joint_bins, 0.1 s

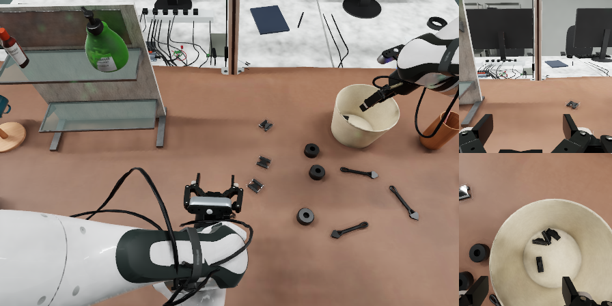R joints 2 15 2 -117 21 141 -43, 638 -441 189, 18 24 -95, 54 -83 -11, 88. L joints -85 21 10 -131 97 112 -151, 369 41 199, 98 -4 -20, -4 -100 0, 87. Camera 14 2 887, 53 0 -85, 2 -100 1

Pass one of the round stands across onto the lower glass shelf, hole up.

130 123 129 120 125 129 130 252 128 128 128 129 128 128 128 245
